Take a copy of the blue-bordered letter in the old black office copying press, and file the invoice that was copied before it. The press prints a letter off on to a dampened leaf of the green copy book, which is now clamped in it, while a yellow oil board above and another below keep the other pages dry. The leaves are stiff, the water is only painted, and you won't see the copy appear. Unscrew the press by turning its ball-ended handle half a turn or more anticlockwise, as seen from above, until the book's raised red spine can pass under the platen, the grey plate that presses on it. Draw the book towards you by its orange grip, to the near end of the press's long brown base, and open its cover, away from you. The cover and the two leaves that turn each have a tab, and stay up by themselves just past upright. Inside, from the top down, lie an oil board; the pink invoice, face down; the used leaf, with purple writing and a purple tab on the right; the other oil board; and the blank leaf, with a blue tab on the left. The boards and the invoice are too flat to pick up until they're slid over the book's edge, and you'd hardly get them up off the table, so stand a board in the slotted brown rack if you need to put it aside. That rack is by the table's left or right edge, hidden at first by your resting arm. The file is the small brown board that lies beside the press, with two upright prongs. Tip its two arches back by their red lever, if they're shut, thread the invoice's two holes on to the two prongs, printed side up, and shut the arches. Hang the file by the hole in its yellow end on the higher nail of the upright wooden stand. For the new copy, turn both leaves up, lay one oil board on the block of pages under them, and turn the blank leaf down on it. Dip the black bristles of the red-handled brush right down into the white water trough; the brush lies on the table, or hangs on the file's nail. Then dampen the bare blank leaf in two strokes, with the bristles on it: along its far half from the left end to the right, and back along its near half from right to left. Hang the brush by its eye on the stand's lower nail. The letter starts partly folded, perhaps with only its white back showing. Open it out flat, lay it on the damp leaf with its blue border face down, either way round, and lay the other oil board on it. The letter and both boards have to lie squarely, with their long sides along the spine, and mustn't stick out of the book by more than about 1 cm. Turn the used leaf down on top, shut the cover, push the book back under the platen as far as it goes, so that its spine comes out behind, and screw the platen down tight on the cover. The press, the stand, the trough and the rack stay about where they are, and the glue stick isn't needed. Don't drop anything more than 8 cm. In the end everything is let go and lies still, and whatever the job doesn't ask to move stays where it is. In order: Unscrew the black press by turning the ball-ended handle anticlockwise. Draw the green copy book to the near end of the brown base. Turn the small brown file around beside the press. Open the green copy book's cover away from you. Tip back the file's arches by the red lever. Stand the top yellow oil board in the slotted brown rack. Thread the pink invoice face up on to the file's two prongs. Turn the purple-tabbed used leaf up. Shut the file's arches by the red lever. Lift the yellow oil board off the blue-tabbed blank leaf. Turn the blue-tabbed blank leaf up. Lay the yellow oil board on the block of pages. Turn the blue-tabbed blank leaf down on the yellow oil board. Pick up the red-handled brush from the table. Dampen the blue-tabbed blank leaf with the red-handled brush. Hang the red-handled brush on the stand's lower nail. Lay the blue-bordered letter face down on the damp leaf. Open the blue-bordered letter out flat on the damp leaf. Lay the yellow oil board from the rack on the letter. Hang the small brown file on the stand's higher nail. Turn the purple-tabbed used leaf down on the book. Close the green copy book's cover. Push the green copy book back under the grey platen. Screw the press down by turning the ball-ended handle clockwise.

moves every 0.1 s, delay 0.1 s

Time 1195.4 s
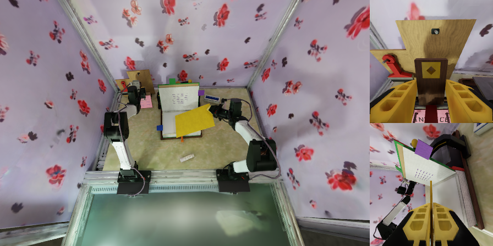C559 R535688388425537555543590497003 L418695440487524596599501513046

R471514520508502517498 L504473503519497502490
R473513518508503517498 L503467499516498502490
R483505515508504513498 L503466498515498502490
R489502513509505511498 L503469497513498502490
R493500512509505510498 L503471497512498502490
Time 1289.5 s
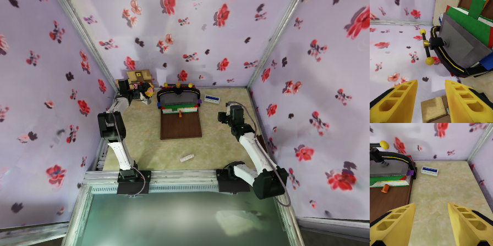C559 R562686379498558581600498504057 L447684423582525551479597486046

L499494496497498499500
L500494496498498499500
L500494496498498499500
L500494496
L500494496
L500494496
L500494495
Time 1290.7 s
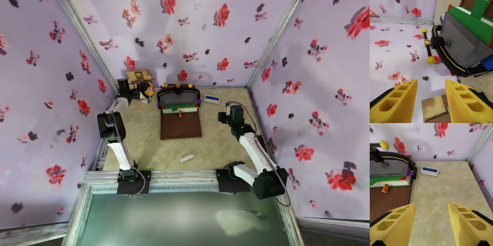C559 R562686379498558581600498504057 L447683423582525552480597485046

L501500496
L501500496
L500500496
L501500496
L501499497
L500498497
L500498497
L501498497
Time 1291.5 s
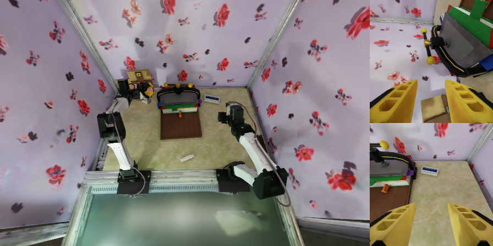C559 R562686379498558581600498504057 L447683423582525552480597484046

L501499497
L500499497
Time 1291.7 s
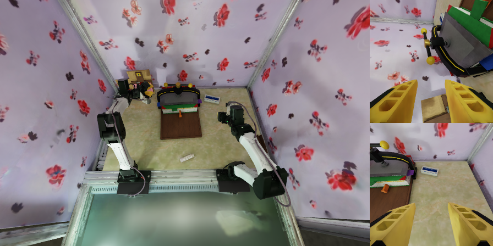C559 R562686379498558581600498504057 L447683423582525552480597484047

done
